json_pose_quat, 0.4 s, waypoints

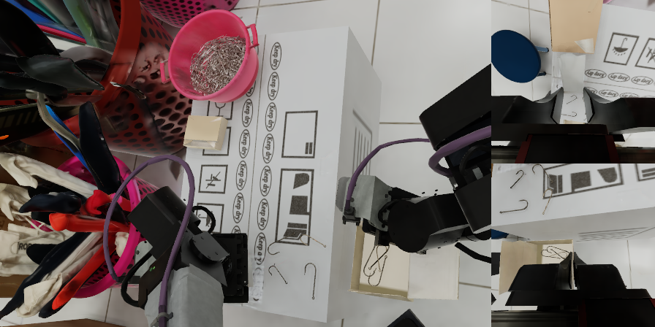R 156 78 -45, 57 62 -54, 68 -72 -13, 2. L 229 273 41, 25 40 -88, 81 -59 -4, 42. Camera 0 5 697, 46 20 -86, -55 -70 -46
{"right": {"position": [0.156, 0.078, -0.045], "rotation": [0.227, -0.826, -0.294, -0.424], "gripper": 0.002}, "left": {"position": [0.229, 0.273, 0.041], "rotation": [0.126, -0.868, -0.434, -0.205], "gripper": 0.042}}

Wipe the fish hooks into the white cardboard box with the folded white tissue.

{"right": {"position": [0.161, 0.094, -0.035], "rotation": [0.239, -0.819, -0.288, -0.435], "gripper": 0.000}, "left": {"position": [0.228, 0.274, 0.025], "rotation": [0.130, -0.870, -0.430, -0.202], "gripper": 0.000}}
